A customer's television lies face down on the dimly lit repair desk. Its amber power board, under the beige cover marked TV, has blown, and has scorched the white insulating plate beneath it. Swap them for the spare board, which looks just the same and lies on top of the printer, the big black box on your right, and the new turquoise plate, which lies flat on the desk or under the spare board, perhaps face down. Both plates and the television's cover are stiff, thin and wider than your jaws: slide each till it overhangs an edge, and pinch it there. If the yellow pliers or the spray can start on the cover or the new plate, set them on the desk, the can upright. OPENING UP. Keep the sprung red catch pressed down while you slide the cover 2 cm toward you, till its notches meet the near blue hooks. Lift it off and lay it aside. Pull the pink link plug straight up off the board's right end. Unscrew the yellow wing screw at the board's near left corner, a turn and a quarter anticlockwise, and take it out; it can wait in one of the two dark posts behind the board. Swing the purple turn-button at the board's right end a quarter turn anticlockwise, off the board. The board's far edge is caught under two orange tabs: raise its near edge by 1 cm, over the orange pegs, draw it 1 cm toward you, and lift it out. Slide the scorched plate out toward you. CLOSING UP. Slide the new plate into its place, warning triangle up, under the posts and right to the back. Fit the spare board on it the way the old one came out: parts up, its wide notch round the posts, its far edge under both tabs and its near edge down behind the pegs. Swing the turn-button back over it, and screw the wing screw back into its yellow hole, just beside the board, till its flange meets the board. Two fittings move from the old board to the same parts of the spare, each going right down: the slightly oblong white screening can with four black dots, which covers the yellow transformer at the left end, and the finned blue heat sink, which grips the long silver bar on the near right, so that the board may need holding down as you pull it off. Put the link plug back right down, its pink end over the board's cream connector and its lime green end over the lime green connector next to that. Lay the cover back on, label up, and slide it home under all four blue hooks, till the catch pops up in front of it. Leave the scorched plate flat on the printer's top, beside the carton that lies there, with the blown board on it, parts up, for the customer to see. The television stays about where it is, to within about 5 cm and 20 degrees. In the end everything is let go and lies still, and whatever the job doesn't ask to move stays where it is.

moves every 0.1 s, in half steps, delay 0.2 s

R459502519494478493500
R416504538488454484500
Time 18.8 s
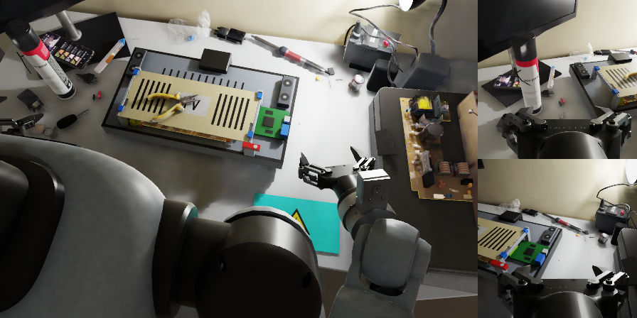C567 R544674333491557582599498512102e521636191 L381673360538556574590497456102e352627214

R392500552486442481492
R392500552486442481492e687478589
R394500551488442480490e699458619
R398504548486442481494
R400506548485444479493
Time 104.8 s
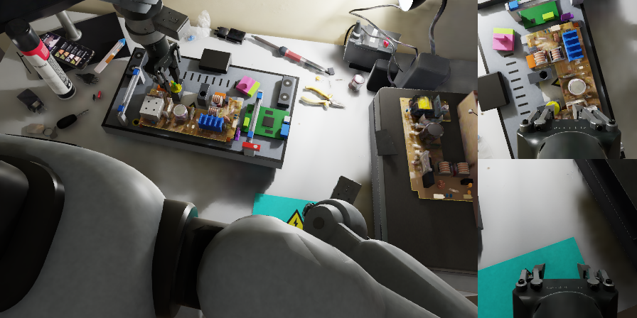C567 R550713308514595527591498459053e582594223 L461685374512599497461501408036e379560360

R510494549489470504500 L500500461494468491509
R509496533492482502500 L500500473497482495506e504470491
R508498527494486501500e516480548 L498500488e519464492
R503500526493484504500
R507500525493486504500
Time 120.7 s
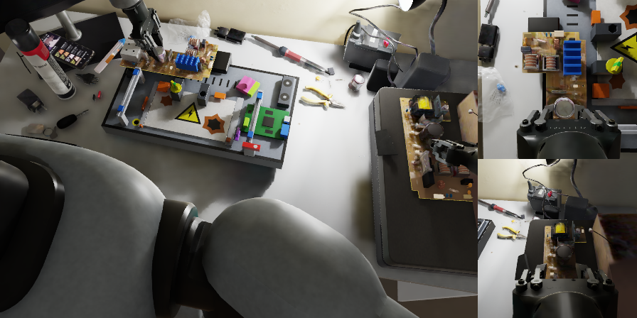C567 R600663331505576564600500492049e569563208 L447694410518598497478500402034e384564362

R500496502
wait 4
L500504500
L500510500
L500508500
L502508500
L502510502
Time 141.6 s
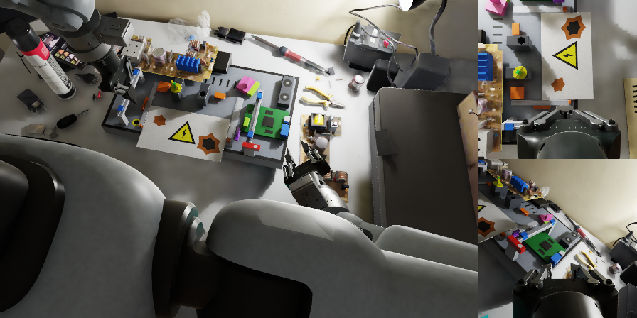C567 R526683339488549586579451538031e588580239 L433683364516599496478500402000e370537346

R437514485530466467500 L394498465
R435512485532466467500 L394498465
R437514485532466467500 L438498478
R436512487530466467500 L483498489e476502485
R438512489529466465500 L504496499e489504494
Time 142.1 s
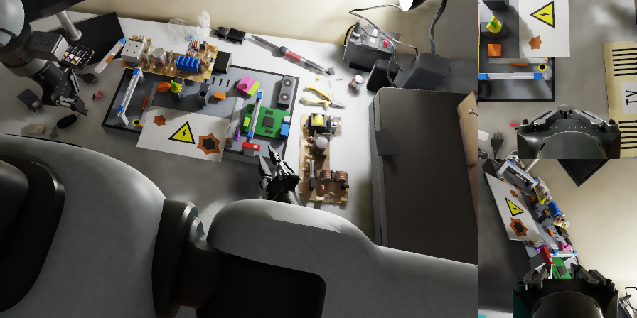C567 R509685335472529591545420539031e589595245 L408683357515599496478499402000e355533336

R436508489532466467500e492546500 L504498501
R438514489532468467500e489548498 L502498502
R443516492532470469500
R447536499528478478500
R454556506525488484500
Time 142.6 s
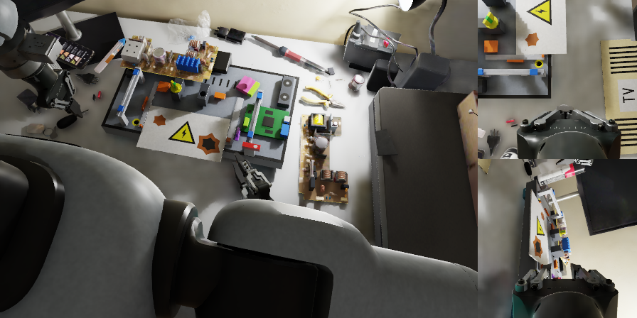C567 R492688332450514585505402519031e585611248 L409683357515599496478500402000e353533334

R454576504523494491500
R456588503520498496500
R474558502512500498500
R490522500e486526491
Re497502486
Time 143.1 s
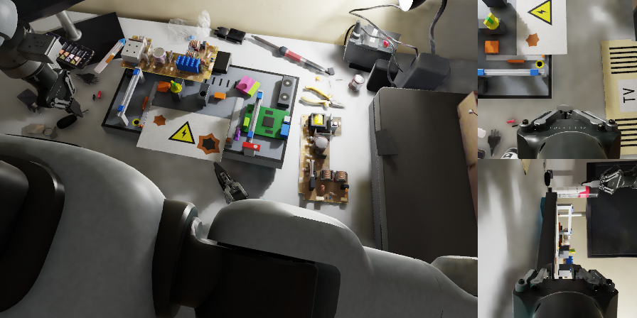C567 R483703333447504585498400504031e580628252 L409683357515599496478500402000e353533334

hold
hold
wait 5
R491500514
R483502526
R482498532
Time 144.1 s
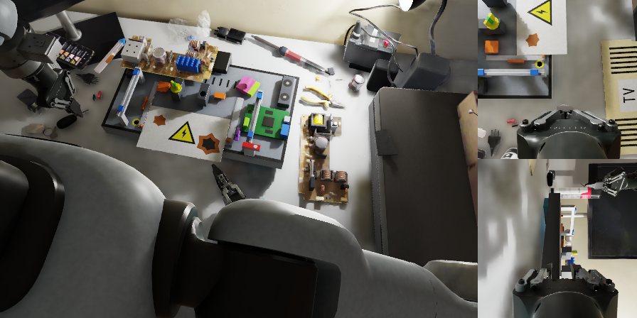C567 R482703333447504585498400504031e578630251 L409683357515599496478500402000e353533334

R490498521
R493498516
R491500514
R491498516e494508493
R493498516e494508489
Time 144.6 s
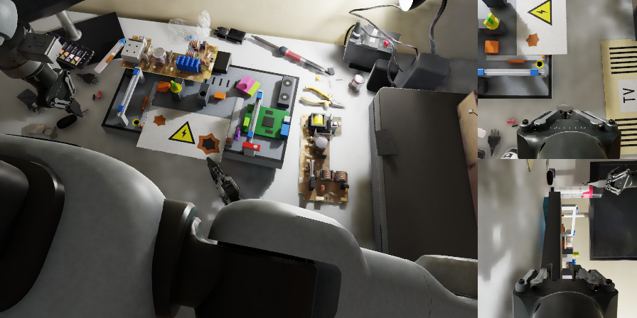C567 R479703339447504585498400503031e576633252 L409683357515599496478500402000e353533334

R497502513
R494502511
R492500510
R494498509
R497498507
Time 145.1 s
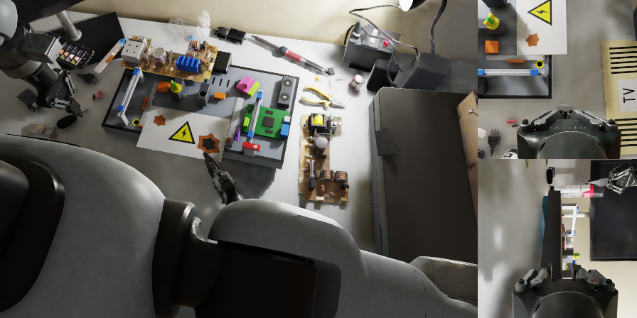C567 R477704341447504585498400503031e575635252 L409683357515599496478500402000e353533334

R501498504
hold
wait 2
R500500502500498500469
R500500502500498500469
R502500500500500500480
